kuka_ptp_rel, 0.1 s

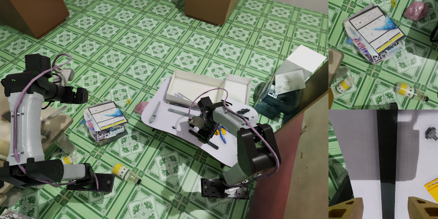R joints 19 91 55 -55 0 -38, 236 -233 54, -4 -2 -100, 83 -55 -2, 40. L joints 12 77 97 -83 6 11, 274 351 310, 45 -2 -89, -2 -100 1, 94. Camera -127 -47 896, 52 3 -85, 5 -100 -1

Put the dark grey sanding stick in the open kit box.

R: PTP_REL {A1 -0.01, A2 1.10, A3 -1.32, A4 2.28, A5 -0.13, A6 -0.15}
R: GRIP(39.0)
